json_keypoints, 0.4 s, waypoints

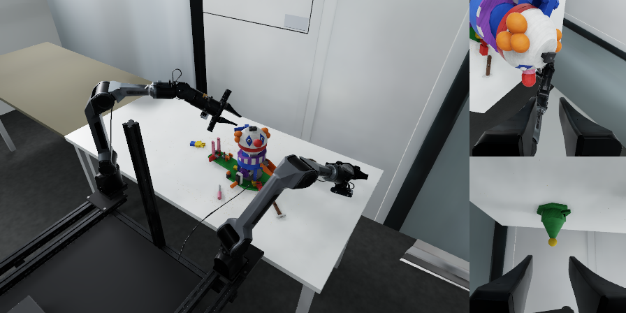R 606 -441 89, 86 12 -49, -14 99 -1, 42. L 344 -59 316, 49 -71 -51, 70 -3 72, 27. Camera -458 -636 948, 63 45 -63, 59 -81 1
{"right": {"points": [502.6, -456.1, 148.0, 610.3, -472.2, 88.8, 601.3, -410.8, 88.3]}, "left": {"points": [284.4, 26.4, 376.5, 359.7, -59.2, 332.3, 327.3, -57.8, 298.9]}}

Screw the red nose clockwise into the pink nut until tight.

{"right": {"points": [513.7, -454.1, 138.4, 621.1, -470.5, 78.9, 612.6, -409.1, 78.8]}, "left": {"points": [284.4, 26.4, 376.6, 359.6, -59.1, 332.3, 327.6, -57.7, 299.2]}}
